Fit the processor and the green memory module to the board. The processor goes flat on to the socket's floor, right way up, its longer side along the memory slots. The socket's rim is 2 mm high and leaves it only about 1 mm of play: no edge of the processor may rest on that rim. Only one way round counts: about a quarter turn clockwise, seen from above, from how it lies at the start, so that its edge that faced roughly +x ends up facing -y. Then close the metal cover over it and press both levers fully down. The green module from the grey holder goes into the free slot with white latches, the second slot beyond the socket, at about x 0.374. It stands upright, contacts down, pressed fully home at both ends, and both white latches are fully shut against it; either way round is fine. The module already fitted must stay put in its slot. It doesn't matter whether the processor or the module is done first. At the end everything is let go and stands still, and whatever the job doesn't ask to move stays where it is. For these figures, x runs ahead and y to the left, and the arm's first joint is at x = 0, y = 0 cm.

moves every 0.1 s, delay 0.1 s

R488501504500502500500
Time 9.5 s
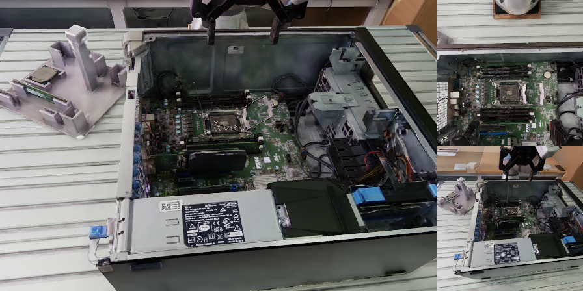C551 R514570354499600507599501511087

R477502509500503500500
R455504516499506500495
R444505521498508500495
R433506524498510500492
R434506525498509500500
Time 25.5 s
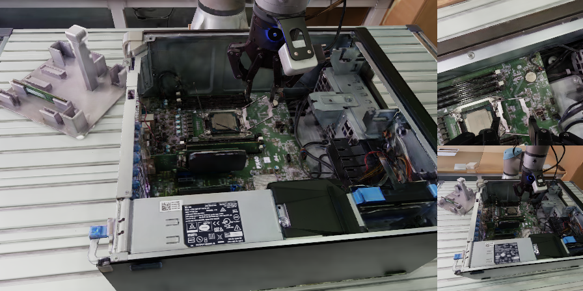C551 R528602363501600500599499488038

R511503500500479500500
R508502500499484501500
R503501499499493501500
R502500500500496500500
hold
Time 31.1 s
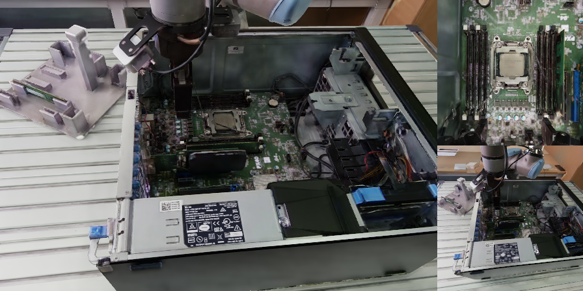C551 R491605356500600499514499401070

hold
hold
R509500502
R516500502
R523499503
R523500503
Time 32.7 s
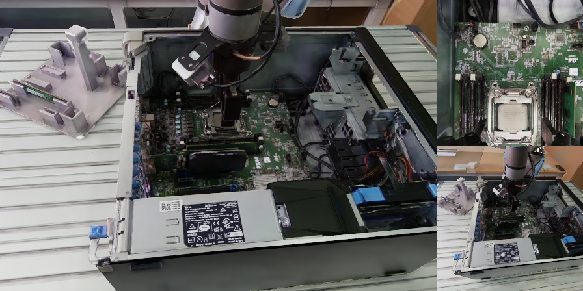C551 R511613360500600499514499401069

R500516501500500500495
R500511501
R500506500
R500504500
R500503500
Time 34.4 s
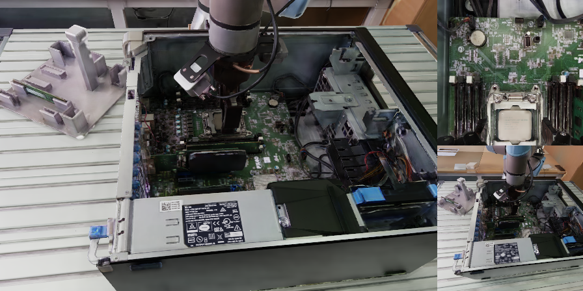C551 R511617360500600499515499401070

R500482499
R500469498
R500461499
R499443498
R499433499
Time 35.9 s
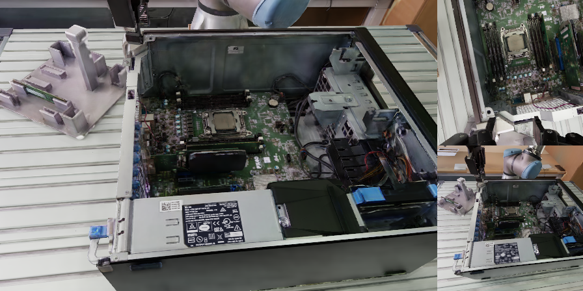C551 R470575366501600500491500400049

R425501512500512500488
R426501512500512501493
R426503512500512501487
R426505512500512500492
R433517511500512500488
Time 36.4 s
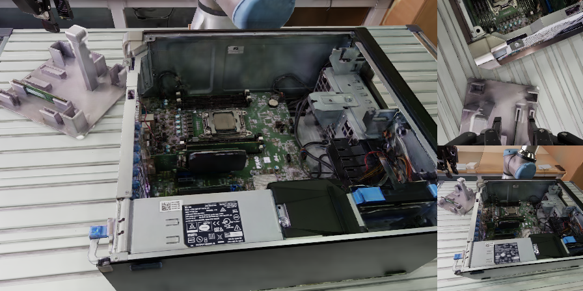C551 R437576371500600500473500404032

R441526509500511500495
R461547506500506500495
R474559505
R491563502
R496557501
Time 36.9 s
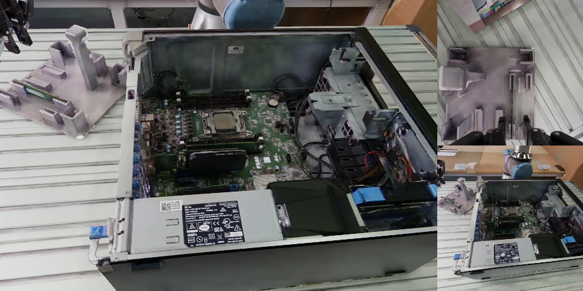C551 R416594373500600500462500407024

R500541500
R501530500
R500513500
R500506500
hold
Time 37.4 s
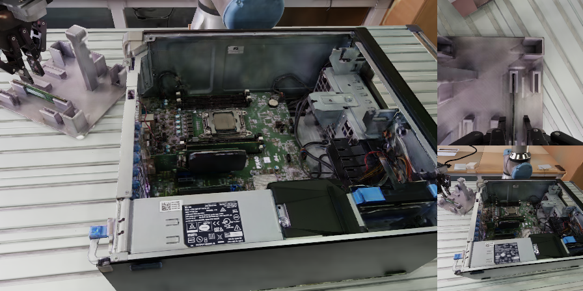C551 R416609374500600500462500407024

hold
R500509500
R500518499
R501521499
R501517499500501500500
R501513500
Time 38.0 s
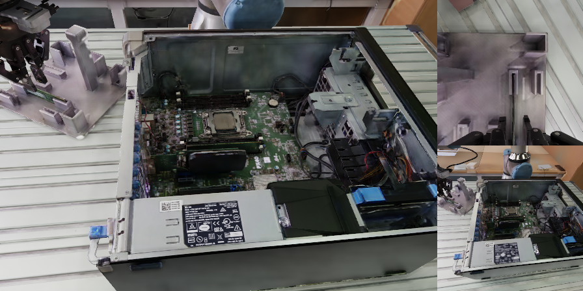C551 R416614373500600500462500407024

R501513500
R501508500500500500476
R501504500500500500476
R501500500500500500478
R500500500500500500493
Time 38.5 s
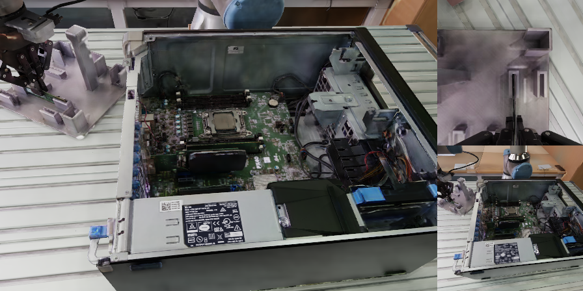C551 R416618373500600500462500408004

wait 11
R500499500
R500498500
R500496500
R499493500
R499489500
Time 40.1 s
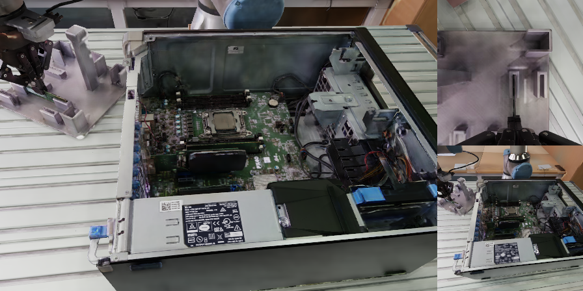C551 R416617373500600500462500408002

R499485500
R499479500
R499475500
R499476500
R499479500
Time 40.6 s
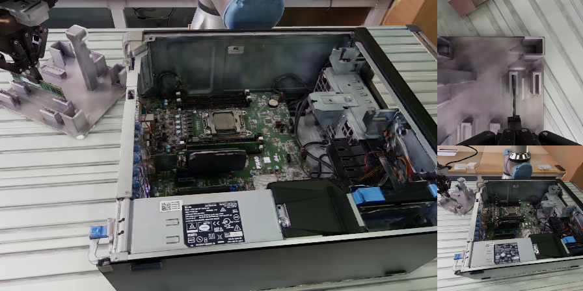C551 R416609373500600500462500408002

R499488500
R499494499
hold
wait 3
R499486500
R499473500
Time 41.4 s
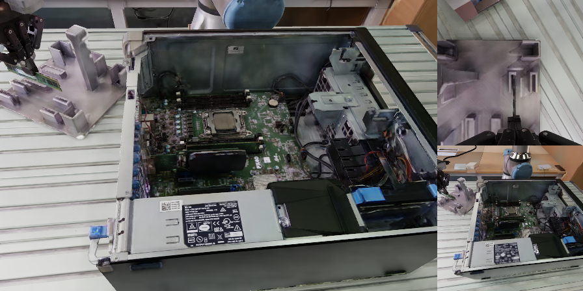C551 R416605373500600500462500408002

R500448500
R500435500
R509427497
R518430494
R540447487500495500498
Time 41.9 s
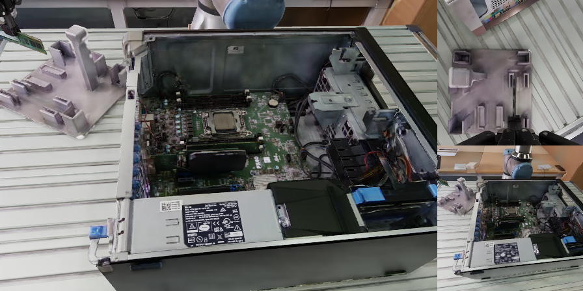C551 R418581373500600500462500408002

R554461483500489500498
R569483479500486500498
R572492478500487500498
R574500477500488500498
R573500477500488500498
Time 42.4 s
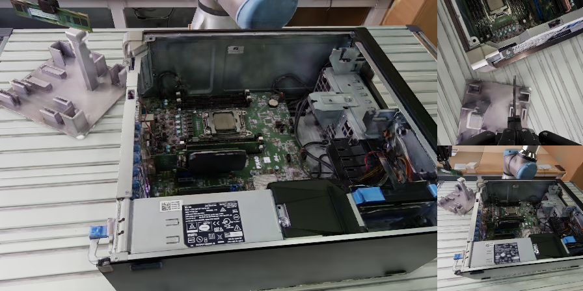C551 R444568365500600500477500403002

R574501478500488500498
R574501478500488500498
R573501478500488500498
R573501478500488500498
R573502478500488499498
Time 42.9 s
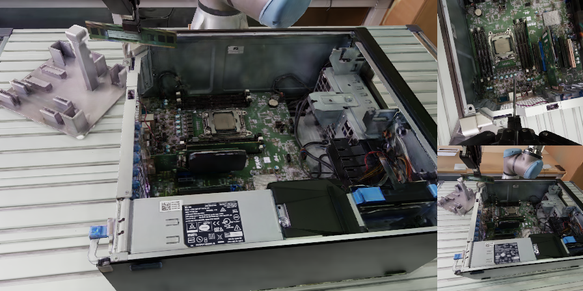C551 R477568355500600499496499400002

R574504478500488499498
R564514480500489499498
R556523482500490500498
R537546489500494500498
R526561493
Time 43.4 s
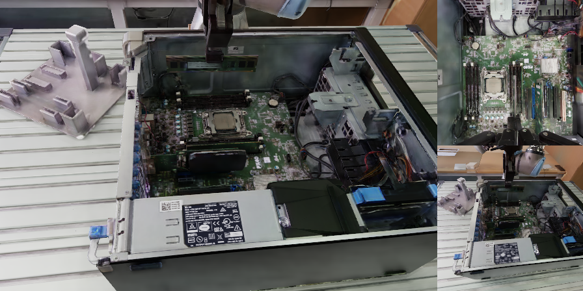C551 R506573346501600499513499401002

R510568499
R504564500
R500553501
R500544501
R500530501
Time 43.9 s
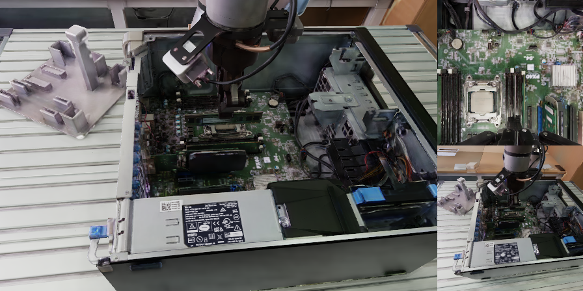C551 R510600345501600499514499401002

R500526502
R500514501
R500507501
hold
hold
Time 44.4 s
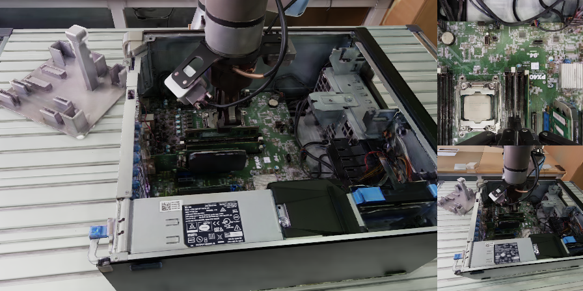C551 R510608345501600499514499401002

R501503501
R501505501
R501506500
R501505500
R501504500
R500504501
R500503501
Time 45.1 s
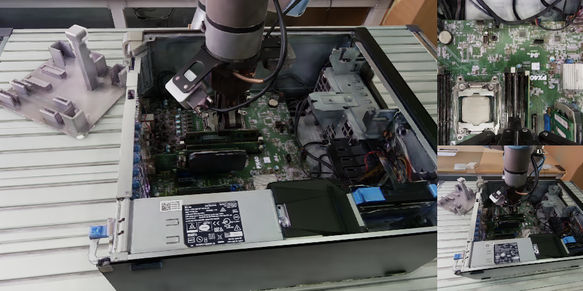C551 R510610345501600499514499401002

R500503501
R500502501
R500503501
R501503501
R501503501
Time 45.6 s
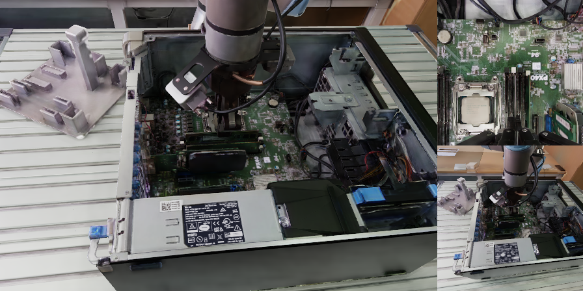C551 R510610345501600499514499401002

R501502500
R501502500
R501503500
R500502500
R500502500
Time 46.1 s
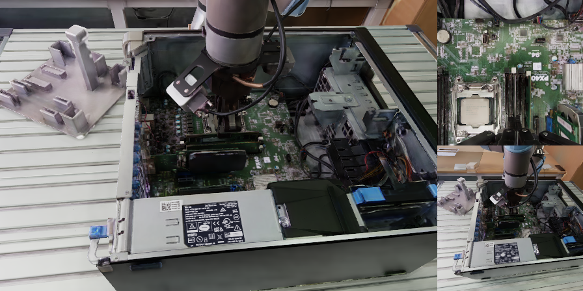C551 R511611345501600499514499401002

R500502501
R500503501
R500503501
R501503501
R501502501
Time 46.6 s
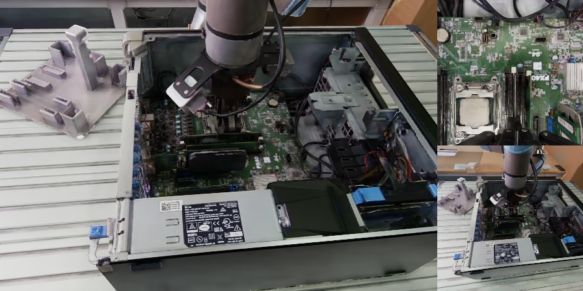C551 R510612345501600499514499401002

R501502501
hold
hold
hold
R501501500500499500514
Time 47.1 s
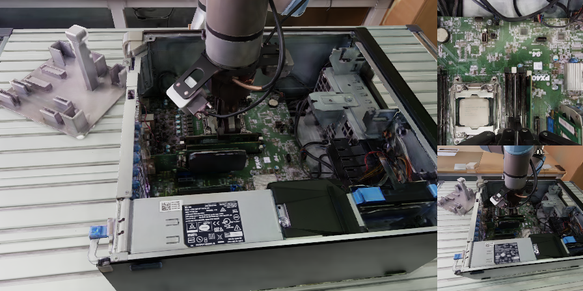C551 R510612345501600499514499401002

R501501500500499500506
R500499500500499500506
R499498500500500500495
R499494500
R499492499
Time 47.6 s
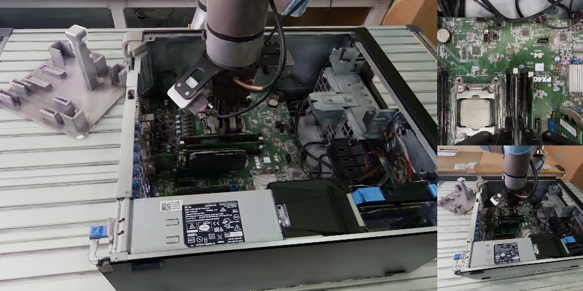C551 R511613346501600500515499401008

R495488498
R491488498499500502500
R473490495499500506500
R459494494499500511500
R448497492498500513493
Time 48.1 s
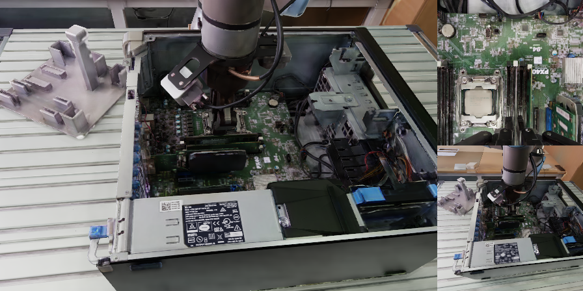C551 R506609345497600499515499401008

R449498493498500513493
R459498495498500510492
R470499497499500508500
R485499498499500504500
R493500499
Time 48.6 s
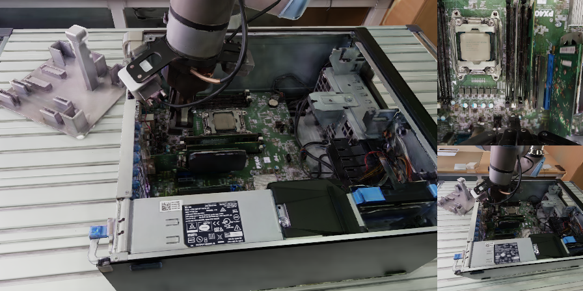C551 R488608342481598496515499401000

hold
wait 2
R500507500
R500514500
R501520500
R501519500
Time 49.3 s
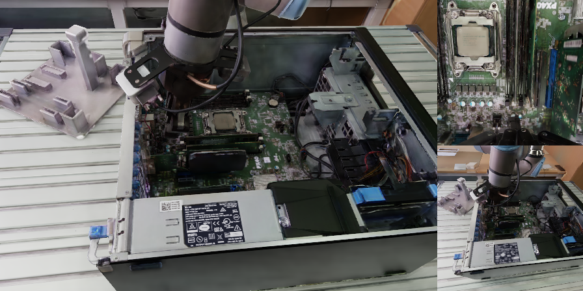C551 R487611342480598496515499401000

R503513500
R504507501
R505502500
R504501501
R504500500
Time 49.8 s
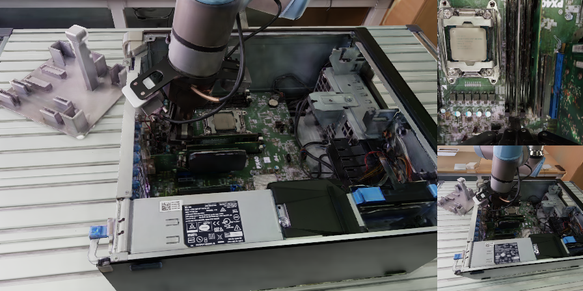C551 R488615342480598496515499401000

R503500501
R502500500
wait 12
R500499500
R498498499
R497493499
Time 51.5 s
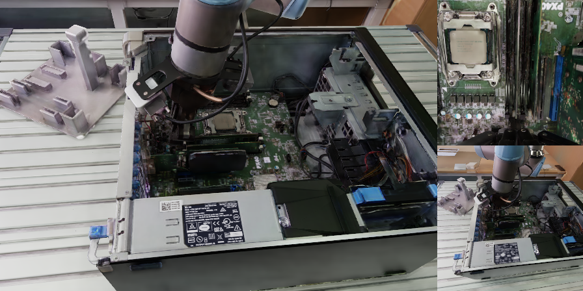C551 R489615343480598496514499401000

R497488499
R500479499
R502475500
R517480501500500498500
R531491503501500496500
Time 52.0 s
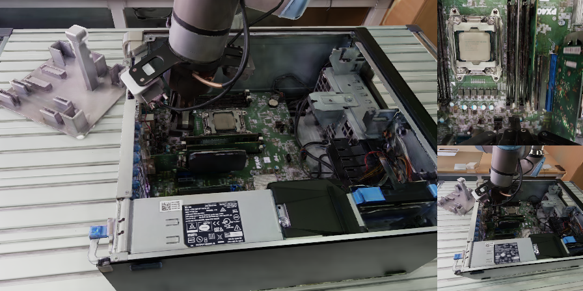C551 R489608343480598496515499401000

R552499504501500493500
R562500506501500492500
R570499507500500491500
R571500508501500491500
R563500507501500492500
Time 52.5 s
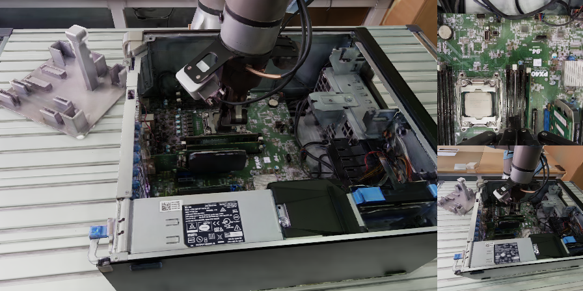C551 R513607346491600498514499401000

R555501506501500493500
R537503504500500495500
R527506502500500496500
R512512500
R506519500
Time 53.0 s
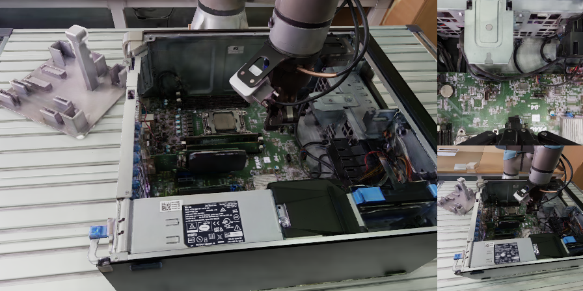C551 R533609349500600499514499401000

R500519500
R498516500
R496508500
R495504500
R495500499
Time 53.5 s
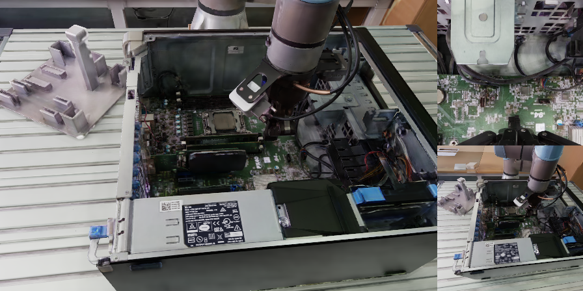C551 R532615349501600499514499401000

R496500499
R498499500
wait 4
R501500500
R502499500
R503495500
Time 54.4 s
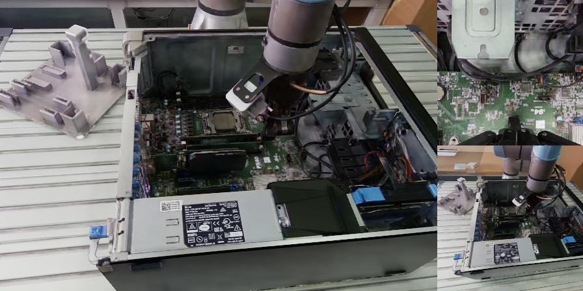C551 R532615349501600499514499401000

R504490500
R502477499
R500468499
R488460497500500500522
R477459496500500500522
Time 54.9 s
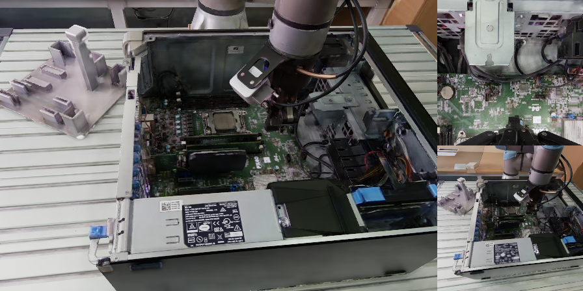C551 R532607349501600499514499401000

R462457495500500500540
R456455495499500500540
R457459494499500500540
R463464495499500500540
R475475496500500500539
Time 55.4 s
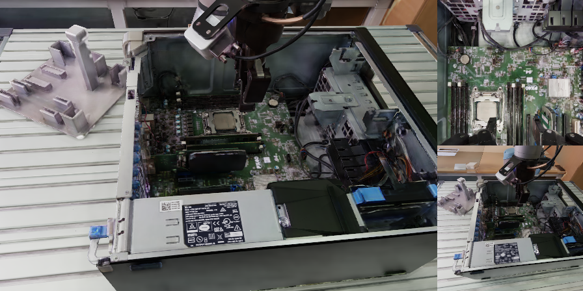C551 R515589347500600499514499401054

R482482497500500500527
R493491498500500500515
R497496499
hold
hold
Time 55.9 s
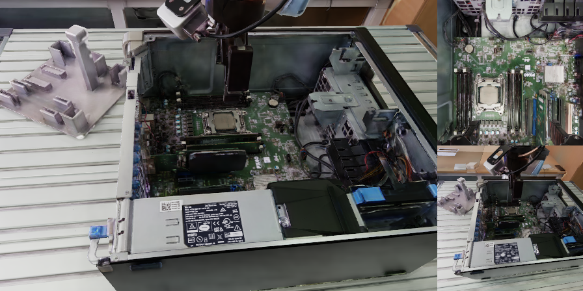C551 R509583346500600499514499401087

hold
hold
hold
hold
hold
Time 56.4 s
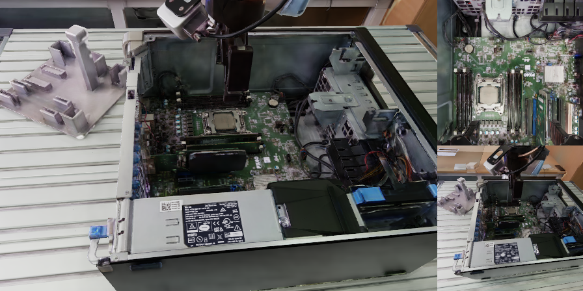C551 R509583346500600499514499401087

hold
hold
hold
hold
hold
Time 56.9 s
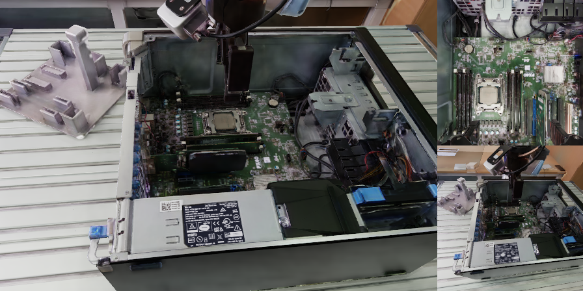C551 R509583346500600499514499401087

done
